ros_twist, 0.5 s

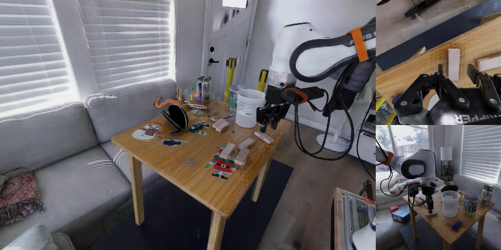R 417 -79 50, -1 0 -100, 49 87 -1, 52. Camera 336 588 404, 48 -72 -50, -82 -57 2

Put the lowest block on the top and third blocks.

twist: {linear: {x: 0.000, y: 0.000, z: -0.032}, angular: {x: 0.00, y: 0.00, z: 0.00}}
gripper: {position: 0.052}
